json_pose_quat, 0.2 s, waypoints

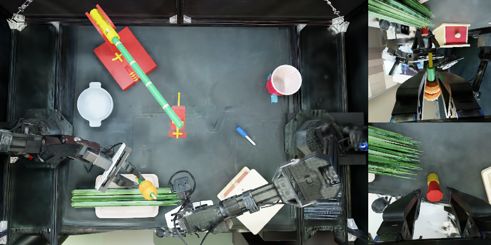R -243 -39 46, -8 -3 -100, 27 -96 1, 43. L -135 117 149, -48 -81 -34, 86 -51 0, 11. Camera -6 4 1005, 6 -2 -100, 0 -100 2
{"right": {"position": [-0.243, -0.039, 0.046], "rotation": [0.009, 0.990, 0.135, -0.043], "gripper": 0.043}, "left": {"position": [-0.135, 0.117, 0.149], "rotation": [0.283, 0.714, 0.403, -0.498], "gripper": 0.011}}

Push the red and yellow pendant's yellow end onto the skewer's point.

{"right": {"rotation": [0.009, 0.990, 0.135, -0.042], "gripper": 0.000}, "left": {"gripper": 0.000}}
